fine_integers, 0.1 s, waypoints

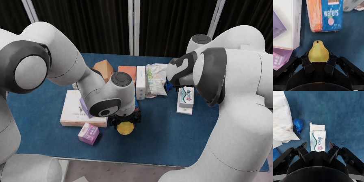R 549 -234 65, 0 -1 -100, -1 -100 1, 85. L 348 26 36, -1 0 -100, 28 -96 0, 67. Camera -150 -105 1007, 58 9 -81, 15 -99 -1
54878,-23436,6491,31316,-109,-25,8475,34843,2550,3607,-31079,-4398,87,6703

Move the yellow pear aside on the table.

54878,-23436,8991,31452,-207,-89,8466,34843,2550,5607,-31153,-4207,17,4500
